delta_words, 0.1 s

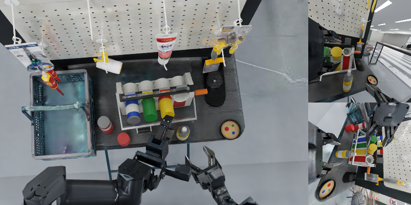R 141 1499 163, -42 35 84, 89 0 45, 62. L 46 1378 245, 41 35 84, 6 91 -41, 64. Camera 1603, 0 97 22, 100 0 0

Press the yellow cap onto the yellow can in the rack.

R right 5 up 6 near 8 tipaway 0 open 1 L down 1 tipaway 0 open 1
